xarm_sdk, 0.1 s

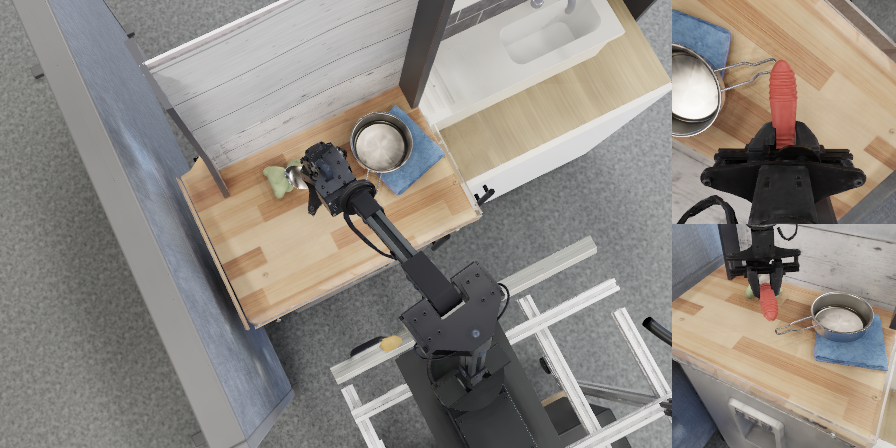R 326 52 70, -1 1 -100, -56 83 1, 21. Camera 128 138 1053, 15 -7 -99, -46 -89 0
arm.set_servo_cartesian([326.4, 51.6, 69.8, 179.3, -0.2, -145.8])
arm.set_gripper_position(312)

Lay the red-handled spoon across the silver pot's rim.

arm.set_servo_cartesian([336.5, 14.0, 69.8, 179.9, 0.5, -146.9])
arm.set_gripper_position(0)
